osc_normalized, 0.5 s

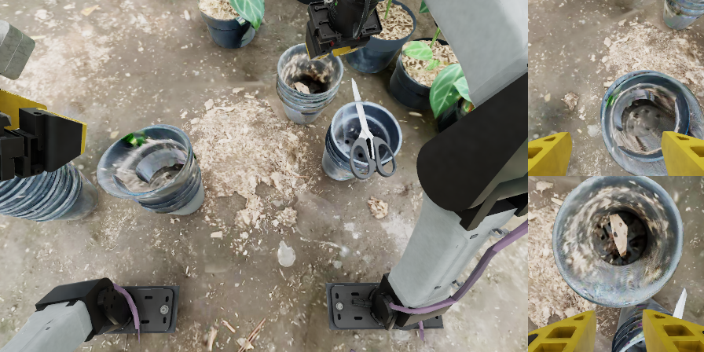R 435 -143 249, 25 7 -96, 24 -97 -1, 31. L 229 223 343, 59 -28 -76, -42 -91 0, 59. Camera 52 -20 607, 36 -1 -93, -1 -100 0

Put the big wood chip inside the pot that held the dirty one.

[-0.025, -0.005, 0.019, -0.007, -0.003, 0.000, -0.90, 0.000, 0.000, 0.000, 0.000, 0.000, 0.000, -0.27]
